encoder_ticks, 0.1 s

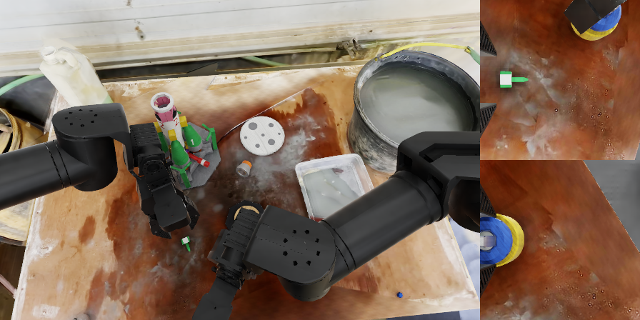R joints -81 -30 107 -139 11 54 76, 250 1 53, 2 3 -100, 50 87 3, 45. L joints -91 43 -109 -101 6 -14 -75, 338 120 56, -24 -9 -97, -33 94 0, 46. Camera 155 -5 761, 44 -3 -90, -7 -100 0
1122,1711,3269,467,2178,2664,2909,45,1008,2538,805,902,2113,1884,1194,46

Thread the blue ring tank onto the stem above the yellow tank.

1123,1712,3270,467,2179,2663,2908,0,1008,2538,805,902,2113,1884,1194,46
